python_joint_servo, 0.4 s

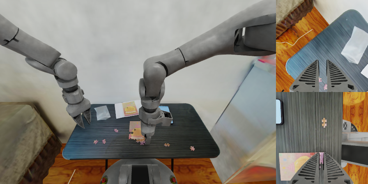R joints 36 -19 -120 -115 -84 62 1, 206 -35 23, -1 -1 -100, -100 0 1, 13. L joints -68 35 174 -112 154 7 36, 286 304 60, 0 0 -100, 77 -64 0, 24. Base. Camera -112 23 576, 81 -2 -59, -1 -100 1
right.servo_j([0.635, -0.329, -2.093, -2.005, -1.467, 1.084, 0.012])
right.gripper.move(0.013)
left.servo_j([-1.194, 0.606, 3.045, -1.948, 2.693, 0.114, 0.628])
left.gripper.move(0.024)
base.move(0.000, 0.000, 0.000)

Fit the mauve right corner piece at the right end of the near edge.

right.servo_j([0.658, -0.306, -2.135, -2.000, -1.455, 1.040, 0.008])
right.gripper.move(0.011)
